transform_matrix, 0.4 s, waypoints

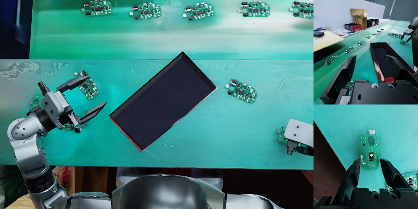R 125 -345 25, 3 15 -99, 94 -35 -2, 43. L 238 166 169, 55 -80 -25, -82 -57 3, 66. Camera 154 -2 849, 8 4 -100, 0 -100 -4
right matrix: 0.353 0.935 0.034 0.125 0.924 -0.354 0.147 -0.345 0.150 -0.020 -0.989 0.025; gripper: 0.043
left matrix: 0.169 -0.821 0.545 0.238 -0.192 -0.570 -0.799 0.166 0.967 0.031 -0.254 0.169; gripper: 0.066

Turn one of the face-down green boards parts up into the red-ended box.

right matrix: 0.300 0.948 0.104 0.133 0.885 -0.318 0.342 -0.332 0.357 -0.011 -0.934 0.088; gripper: 0.033
left matrix: 0.112 -0.879 0.464 0.238 -0.148 -0.476 -0.867 0.144 0.983 0.029 -0.183 0.171
